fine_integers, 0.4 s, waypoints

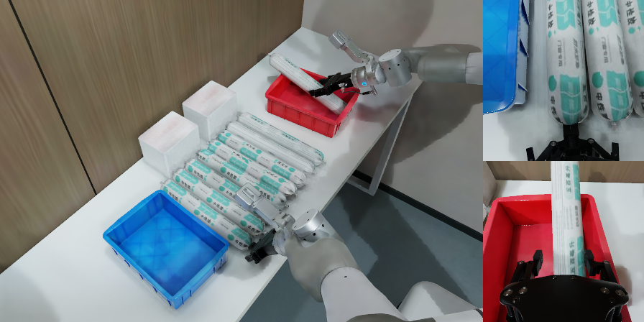R 712 -322 81, 79 3 -61, 5 -100 1, 56. L 547 213 25, 58 0 -82, 0 -100 0, 0. Camera 243 628 919, 42 -51 -75, -78 -63 -1
71231,-32205,8061,-28101,-745,-13866,5567,54746,21312,2482,29893,39,9539,0

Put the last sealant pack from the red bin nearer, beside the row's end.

71166,-31610,5345,-28080,-565,-13881,5434,54744,21312,2480,29896,33,9532,0
